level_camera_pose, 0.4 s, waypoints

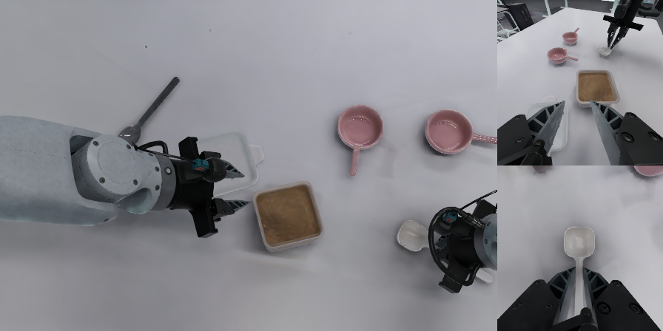R 294 956 182, -23 96 14, 49 -1 87, 9. L -14 886 256, 69 71 16, 24 0 -97, 40. Camera 978, 0 95 32, 100 0 0
R573739296477596514549499587009 L497722314569571516524500403040

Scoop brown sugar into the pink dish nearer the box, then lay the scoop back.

R573740294462588528559500581030
